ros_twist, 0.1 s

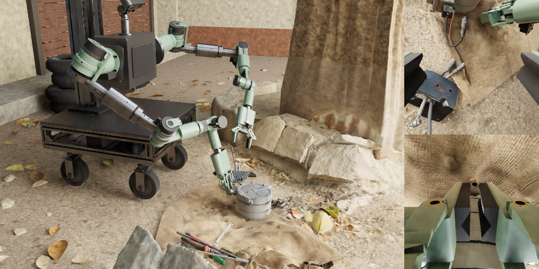R 487 -63 73, 33 -6 -94, 17 98 -1, 7. L 481 139 224, 3 -63 -78, -68 -58 45, 75. Camera 941 -1674 962, -32 88 -34, 94 34 0

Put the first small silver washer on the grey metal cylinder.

right_twist: {linear: {x: 0.075, y: -0.032, z: 0.233}, angular: {x: 0.05, y: 0.14, z: 0.00}}
right_gripper: {position: 0.002}
left_twist: {linear: {x: 0.000, y: 0.000, z: 0.000}, angular: {x: 0.00, y: 0.00, z: 0.00}}
left_gripper: {position: 0.075}
